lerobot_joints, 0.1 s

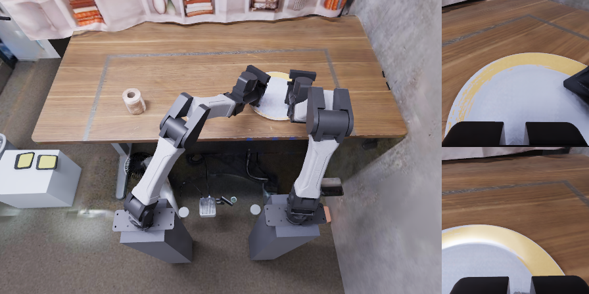R joints -7 116 52 40 5 1, 498 -323 12, 90 -19 -40, -20 -98 1, 0. L joints -41 142 102 16 3 0, 490 -187 13, 65 -64 -42, -69 -72 3, 0. Camera -200 0 852, 48 -1 -88, -3 -100 0
{"right_j1.pos": -6.9, "right_j2.pos": 115.8, "right_j3.pos": 52.1, "right_j4.pos": 40.0, "right_j5.pos": 4.5, "right_j6.pos": 0.8, "right_grip.pos": 0, "left_j1.pos": -40.9, "left_j2.pos": 142.2, "left_j3.pos": 101.9, "left_j4.pos": 15.6, "left_j5.pos": 3.5, "left_j6.pos": 0.0, "left_grip.pos": 0}

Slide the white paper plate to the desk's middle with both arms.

{"right_j1.pos": -2.5, "right_j2.pos": 118.7, "right_j3.pos": 54.9, "right_j4.pos": 32.5, "right_j5.pos": 2.5, "right_j6.pos": 1.1, "right_grip.pos": 0, "left_j1.pos": -37.0, "left_j2.pos": 140.8, "left_j3.pos": 98.8, "left_j4.pos": 9.0, "left_j5.pos": 1.8, "left_j6.pos": 0.4, "left_grip.pos": 0}
